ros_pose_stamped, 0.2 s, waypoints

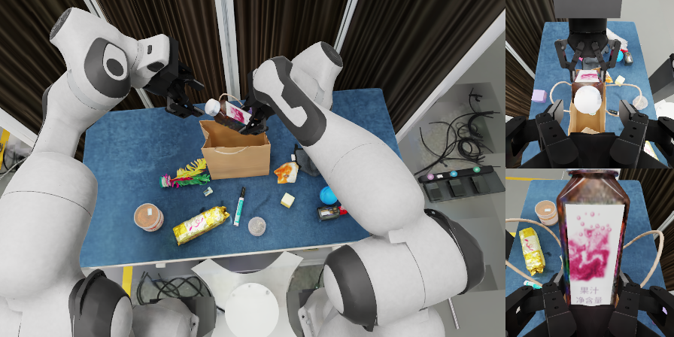R 526 -21 327, -1 61 -79, 100 3 1, 55. L 520 86 458, 1 -60 -80, -100 -1 0, 66. Camera 54 -29 1165, 36 -1 -93, -6 -100 -1
right_pose: {position: {x: 0.5264, y: -0.0207, z: 0.3265}, orientation: {x: -0.659, y: -0.679, z: -0.228, w: 0.230}}
right_gripper: {position: 0.0546}
left_pose: {position: {x: 0.5196, y: 0.0857, z: 0.4578}, orientation: {x: 0.675, y: -0.665, z: 0.226, w: 0.225}}
left_gripper: {position: 0.0661}

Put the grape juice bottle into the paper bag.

right_pose: {position: {x: 0.5239, y: -0.0291, z: 0.3374}, orientation: {x: -0.659, y: -0.674, z: -0.233, w: 0.239}}
right_gripper: {position: 0.0147}
left_pose: {position: {x: 0.5214, y: 0.0841, z: 0.4628}, orientation: {x: 0.674, y: -0.658, z: 0.240, w: 0.236}}
